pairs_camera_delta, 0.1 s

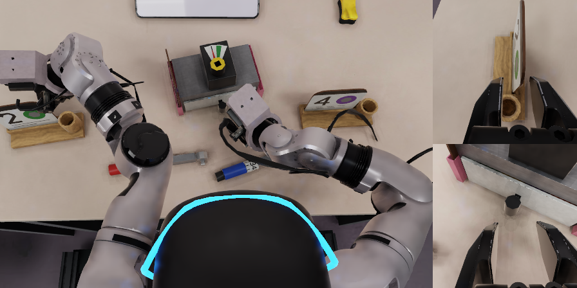R 36 -59 672, -46 -41 79, 76 -64 11, 33. L -320 -76 609, -69 35 64, -18 -93 32, 24. Camera 671, 0 -30 -95

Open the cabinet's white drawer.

R: position x=-6 y=+1 z=-6 rotation rx=-1.6 ry=-4.1 rz=+5.8 grip=+1 | L: position x=+0 y=+0 z=+0 grip=+1
